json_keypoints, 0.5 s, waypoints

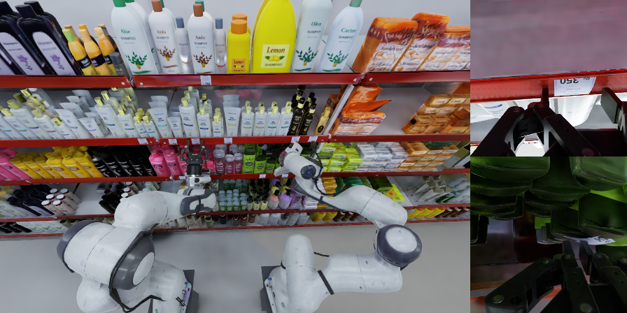R 619 -263 509, 87 26 -42, -28 96 3, 14. L 537 147 638, 77 -4 63, -2 100 8, 60. Camera -129 -18 1276, 66 -4 -75, -4 -100 1
{"right": {"points": [514.3, -295.1, 558.5, 623.4, -279.5, 508.1, 614.0, -247.2, 509.0]}, "left": {"points": [444.8, 151.2, 561.6, 536.6, 186.9, 641.1, 538.2, 106.8, 634.6]}}

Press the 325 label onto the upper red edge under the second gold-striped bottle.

{"right": {"points": [516.3, -290.1, 557.6, 625.0, -277.0, 505.7, 615.8, -244.3, 505.8]}, "left": {"points": [396.0, 151.3, 552.9, 498.6, 187.6, 617.4, 499.8, 108.0, 610.6]}}
